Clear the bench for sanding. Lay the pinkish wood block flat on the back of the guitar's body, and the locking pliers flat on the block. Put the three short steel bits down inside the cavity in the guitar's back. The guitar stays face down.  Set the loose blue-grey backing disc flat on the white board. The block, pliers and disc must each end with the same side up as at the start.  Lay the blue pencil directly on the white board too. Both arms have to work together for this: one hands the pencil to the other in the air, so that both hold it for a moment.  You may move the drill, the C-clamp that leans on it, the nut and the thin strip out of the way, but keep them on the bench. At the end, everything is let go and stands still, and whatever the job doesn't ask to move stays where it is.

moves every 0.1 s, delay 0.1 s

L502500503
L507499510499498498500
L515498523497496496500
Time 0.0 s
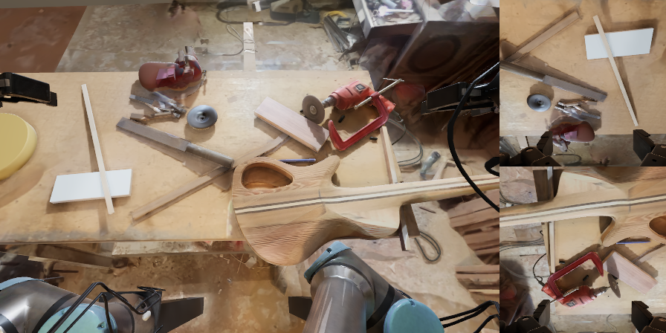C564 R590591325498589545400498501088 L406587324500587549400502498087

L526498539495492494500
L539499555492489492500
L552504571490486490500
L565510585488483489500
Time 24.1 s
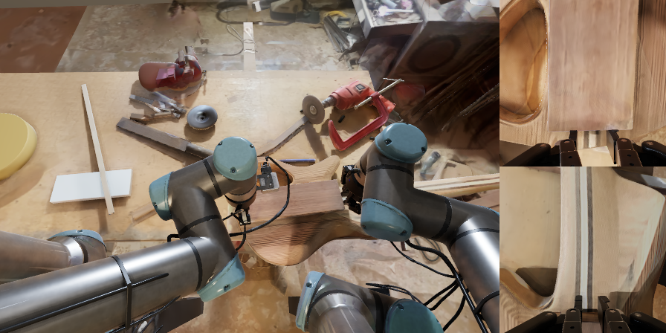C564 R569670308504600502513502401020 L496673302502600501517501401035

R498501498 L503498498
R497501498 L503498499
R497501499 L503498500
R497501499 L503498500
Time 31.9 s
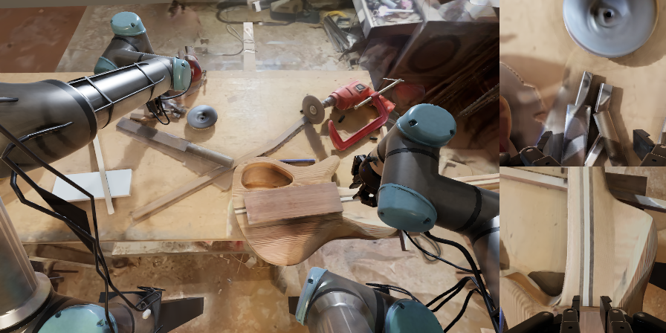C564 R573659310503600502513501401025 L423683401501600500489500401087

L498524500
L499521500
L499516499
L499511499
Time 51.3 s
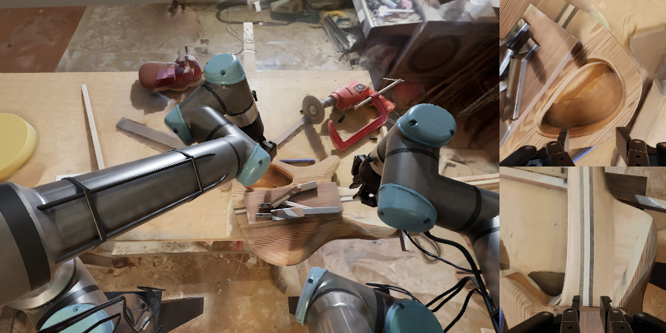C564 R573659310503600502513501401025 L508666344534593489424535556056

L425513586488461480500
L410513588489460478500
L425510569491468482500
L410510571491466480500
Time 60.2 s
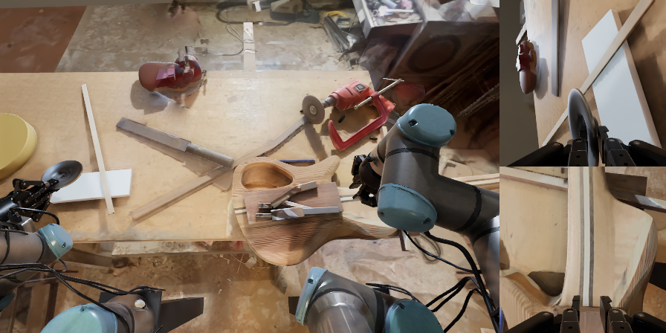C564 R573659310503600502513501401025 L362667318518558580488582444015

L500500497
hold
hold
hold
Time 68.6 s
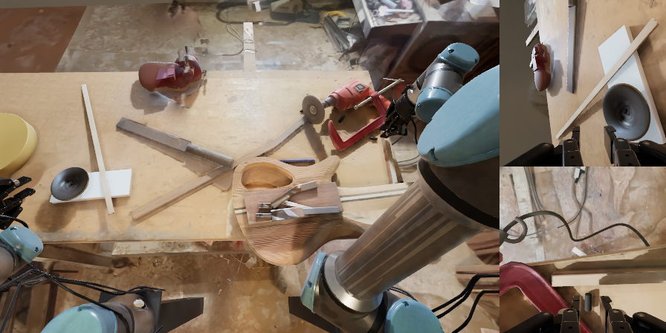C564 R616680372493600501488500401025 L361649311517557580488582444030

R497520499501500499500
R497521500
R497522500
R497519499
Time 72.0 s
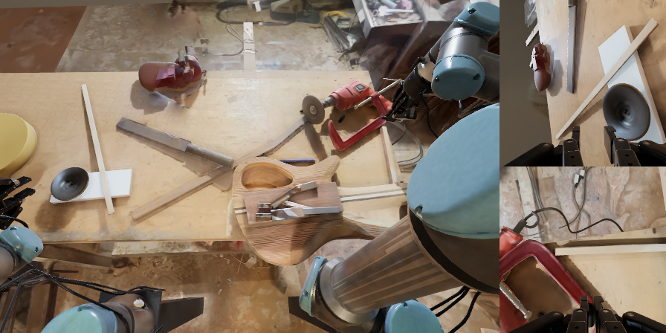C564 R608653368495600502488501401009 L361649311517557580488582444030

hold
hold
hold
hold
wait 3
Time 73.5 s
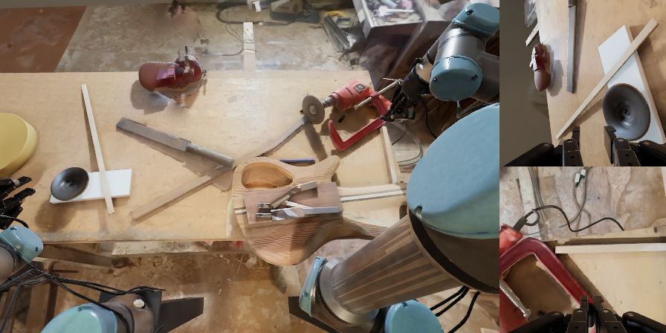C564 R605655368495600501492501400009 L361649311517557580488582444030

R361522492500461500492
R382518491500467500492
R363521478500461500492
R399516481500471500492
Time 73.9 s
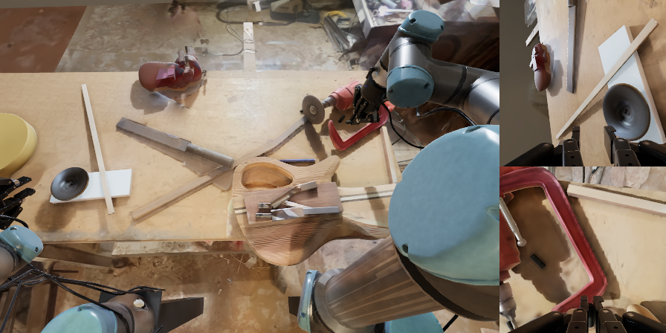C564 R572660367494600499523501403009 L361649311517557580488582444030

R378520466500464500492
R362523450500458500492
R386519456500465500492
R377521441500461500492
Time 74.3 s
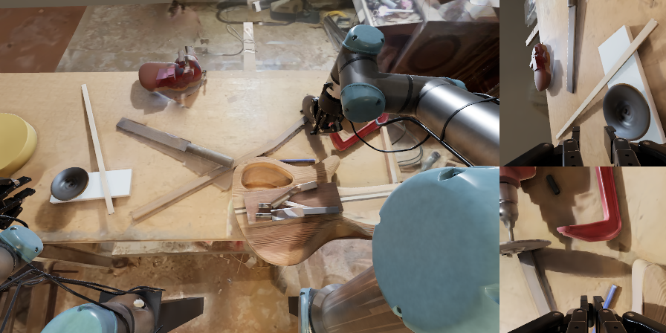C564 R546665359495600497548500412009 L361649311517557580488582444030

R411515453500471500492
R406517442500468499492
R408517435500467499492
R414517432500467499492
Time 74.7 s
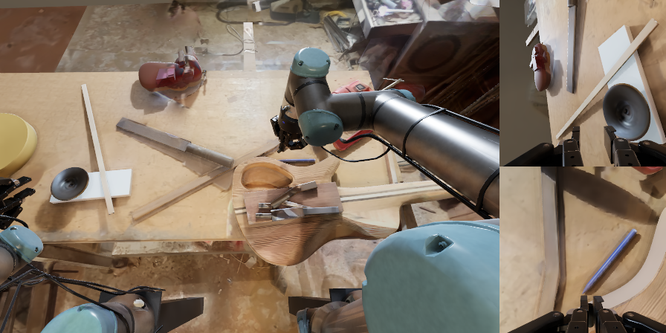C564 R523669346496600496570500428009 L361649311517557580488582444030

R430513441500473500492
R453509458500481500492
R472505474500489500492
R485502486500494500492
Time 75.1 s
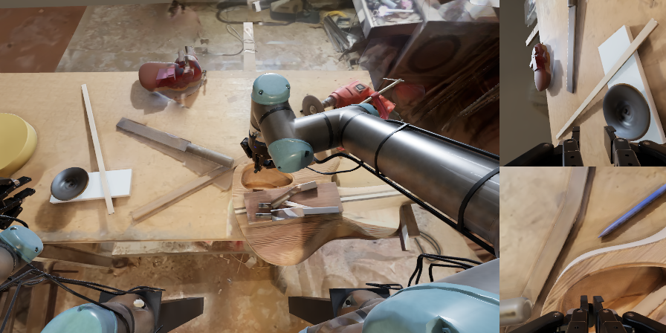C564 R507673333497600495583499445009 L361649311517557580488582444030

R492500493500497500492
R496499497
R498499499
hold
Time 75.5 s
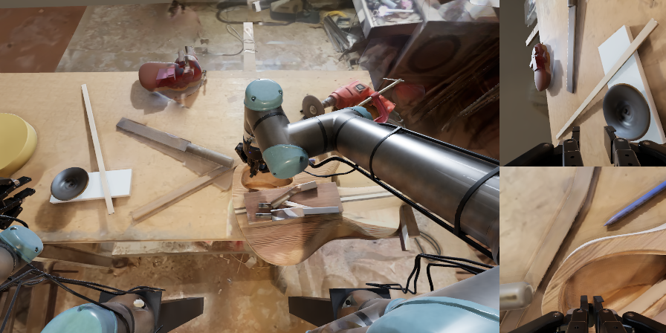C564 R505673331497600494584499446009 L361649311517557580488582444030

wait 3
R500506500
R500512500
R500518500
R500518500
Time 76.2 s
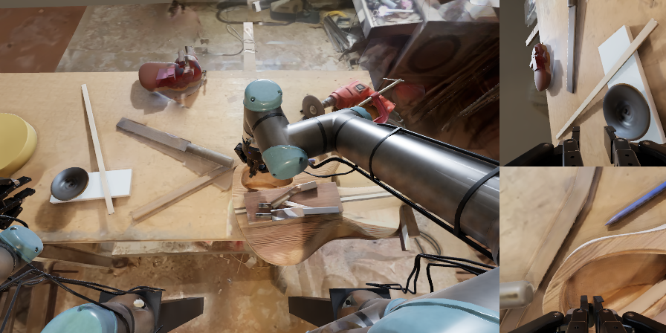C564 R505674331497600495585500447009 L361649311517557580488582444030

R500520500
R500522499
R500524499
R500521499
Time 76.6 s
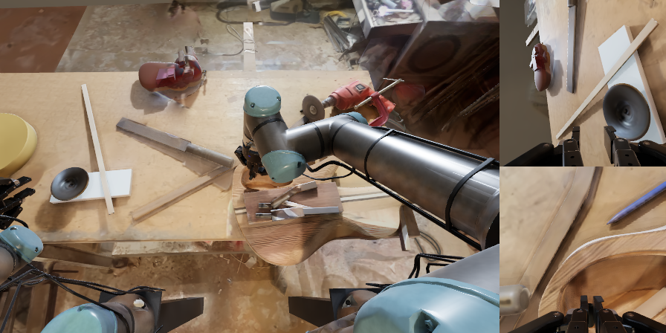C564 R505679331497600495585500447009 L361649311517557580488582444030

R500516499
R500511499
R501507500500500500514
R501505500500500500514
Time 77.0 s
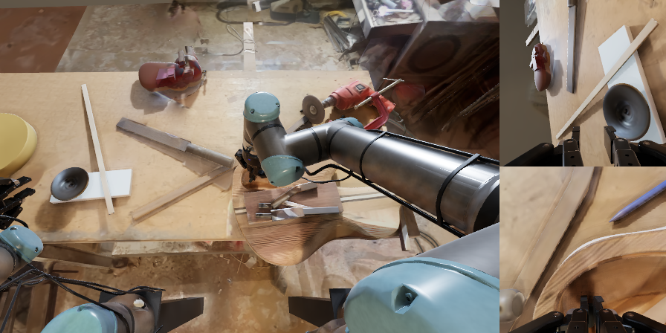C564 R505682331497600495585500447009 L361649311517557580488582444030

R501503500500500500514
R501503500500500500514
R500502500
hold
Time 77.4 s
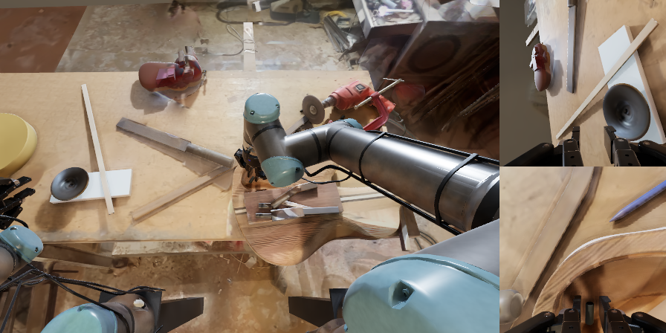C564 R505682331497600495585500447023 L361649311517557580488582444030

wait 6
R501483500
R502466501
R507444505
R512427510
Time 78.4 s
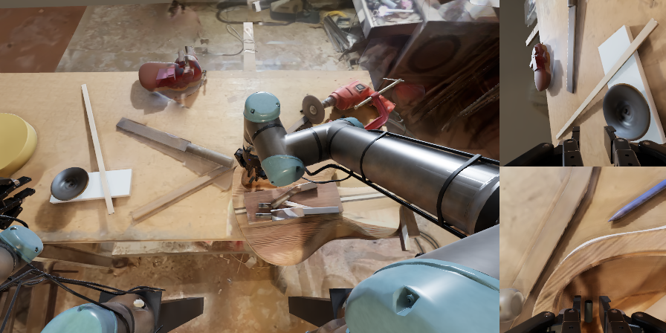C564 R505678331497600495585499447023 L361649311517557580488582444030

R519416514
R516432512
R520430514
R521431514
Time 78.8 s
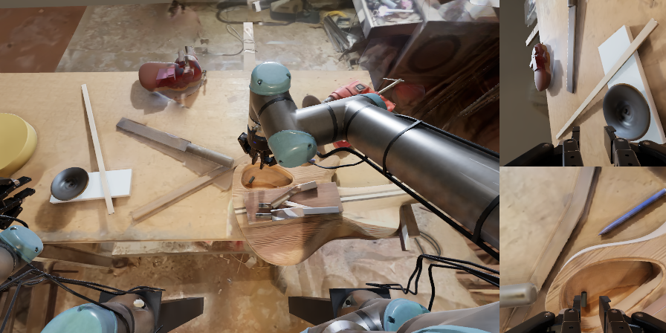C564 R509661334497600495585499447023 L361649311517557580488582444030

R523427516
R518442513
R513459509
R507476505
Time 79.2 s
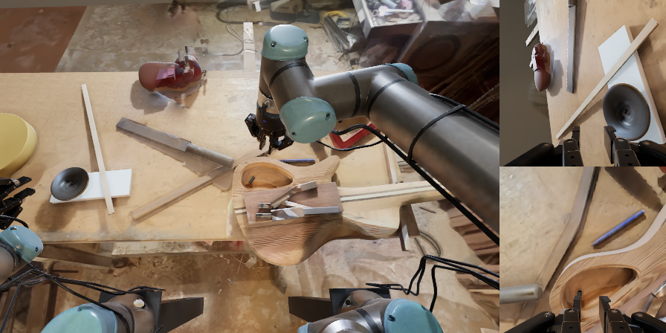C564 R514645338497600495585499447023 L361649311517557580488582444030

R504487502
R502493501
R501497501
R500499500
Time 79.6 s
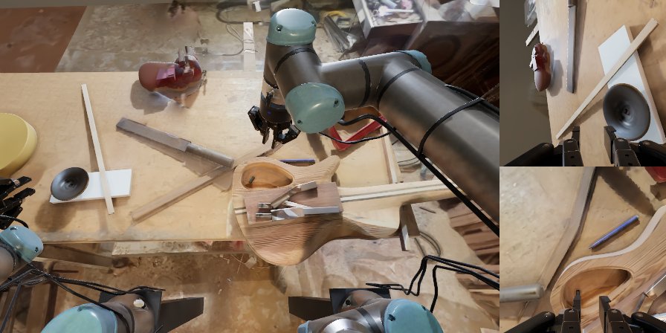C564 R515642338497600495585500447023 L361649311517557580488582444030

hold
R499502500
R499502500
R499502500
R499502500
R499502499
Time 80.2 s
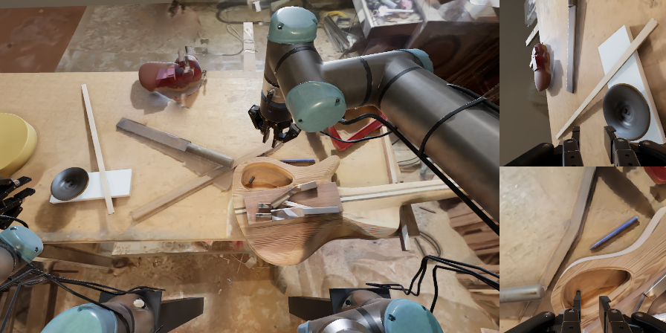C564 R515642339497600495585500447023 L361649311517557580488582444030

R499502499
hold
hold
hold
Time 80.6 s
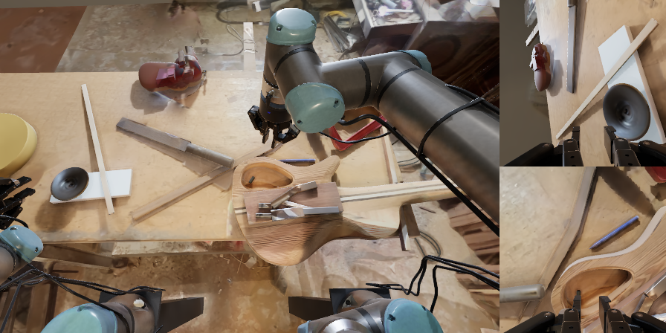C564 R515643338497600495585500447023 L361649311517557580488582444030

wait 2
R511503516501501500500
R542514554505502499500
R591530601509504497500
R586527595509504497500
R571522575507503498500
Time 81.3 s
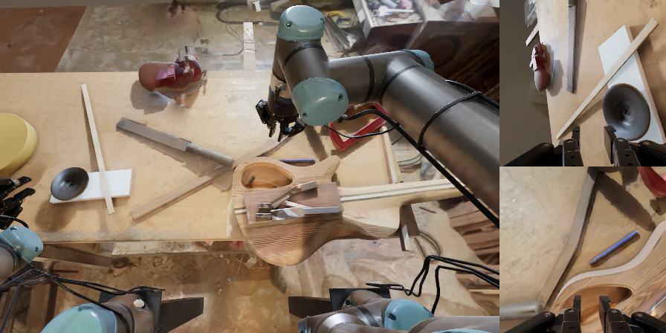C564 R526647353498600499584501445023 L361649311517557580488582444030

R607532590508504496500
R585525568506503497500
R632538587508505494500
R607530566507504495500
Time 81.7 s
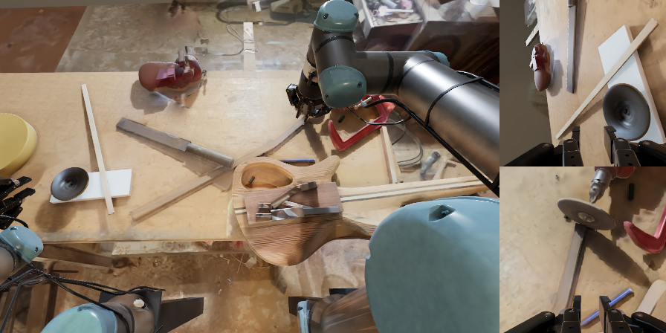C564 R551655374502600505582502442023 L361649311517557580488582444030

R632537568507505493500
R601527548505503495500
R593525539504503495500
R564517525503502496500
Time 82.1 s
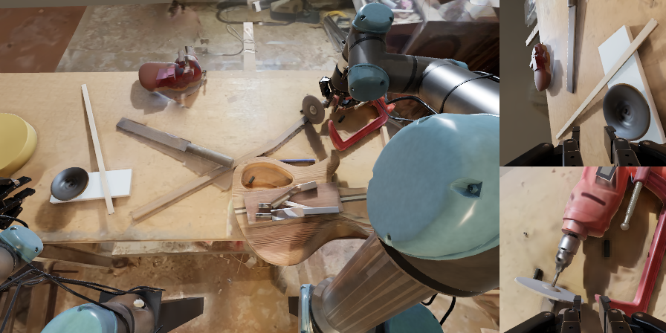C564 R575662386506599510580501440023 L361649311517557580488582444030

R542510515502501498500
R524505509
R513502505
R507500503
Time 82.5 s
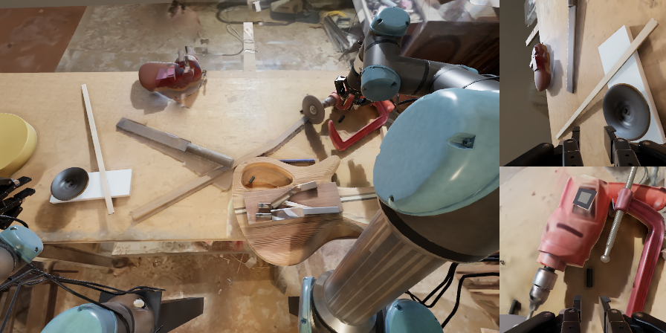C564 R584664390508599511580500440023 L361649311517557580488582444030

R504500502
R502499501
hold
hold
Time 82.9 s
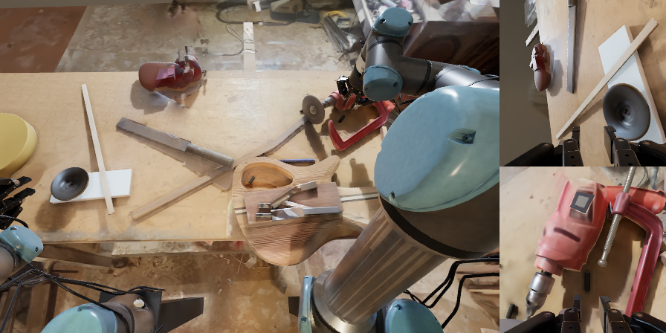C564 R585664390508599511580501440023 L361649311517557580488582444030

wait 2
R499506500500501499500
R499512500
R498518499501501498500
R498520498
R498522498
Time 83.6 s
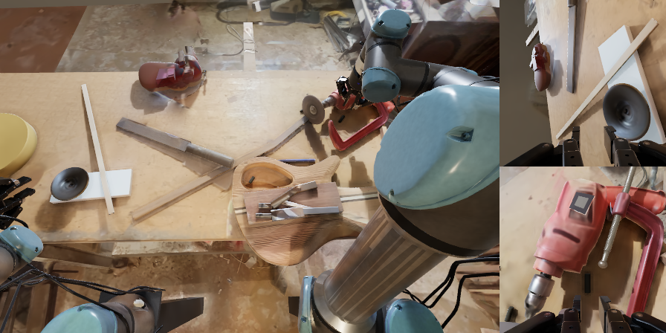C564 R585667390509599512579500439023 L361649311517557580488582444030

R498523498501500498500
R498524498
R498522498
R499522499
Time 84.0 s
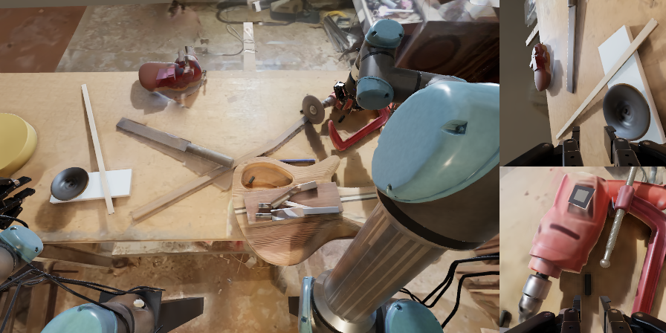C564 R585672390510599513579500439023 L361649311517557580488582444030

R500523500
R501524501
R501526501
R502526502
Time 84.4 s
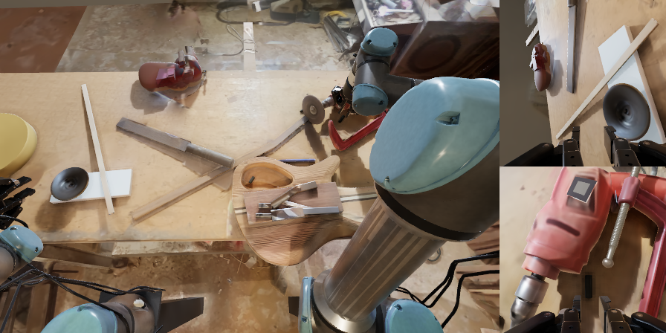C564 R585677391510599513579500439023 L361649311517557580488582444030

R502527502
R503527502
R503527502
R503527502
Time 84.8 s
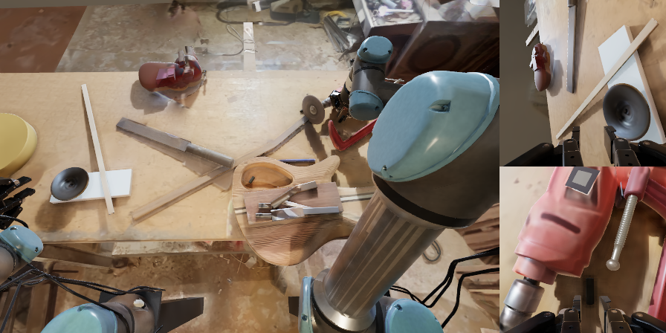C564 R586683392510599513579500439023 L361649311517557580488582444030

R502521501
R501516500
R501510499500500499478
R500506499500500499478
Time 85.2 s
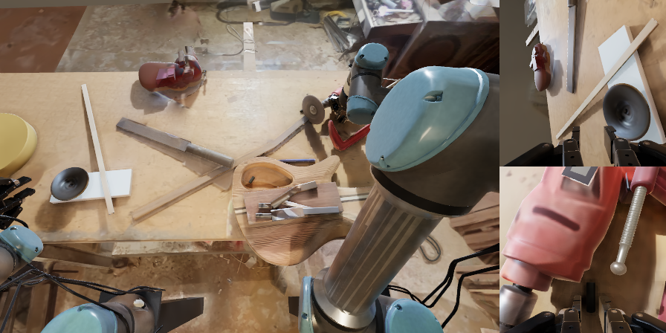C564 R586687392510599513579500439023 L361649311517557580488582444030

R500504498500500499478
R500503498
R499503498500500500491
R499502498499500500491
